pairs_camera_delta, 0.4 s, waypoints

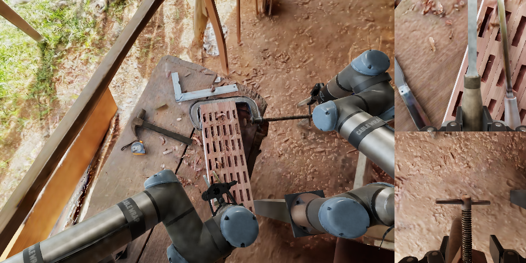R 472 -91 848, 0 31 95, 8 95 -30, 50. L 86 284 707, 0 31 95, 91 -39 13, 25. Camera 897, 0 -31 -95

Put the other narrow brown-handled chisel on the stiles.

R: position x=+0 y=+0 z=+0 grip=-1 | L: position x=+23 y=+38 z=-15 rotation rx=+0.0 ry=+1.8 rz=+5.6 grip=-25
